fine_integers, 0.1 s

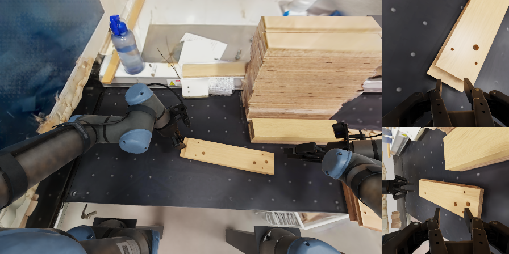R 317 -335 138, 20 75 -62, -4 -63 -78, 42. L 377 65 69, -6 -37 -93, -92 -34 20, 40. Camera 78 4 742, 48 4 -87, 5 -100 -1
31703,-33483,13807,-22479,1555,-2055,4248,37672,6502,6932,23054,-15511,2244,3965

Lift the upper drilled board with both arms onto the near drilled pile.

31502,-33424,12923,-22281,1610,-1894,4223,37550,6682,7107,23363,-12942,2256,3971
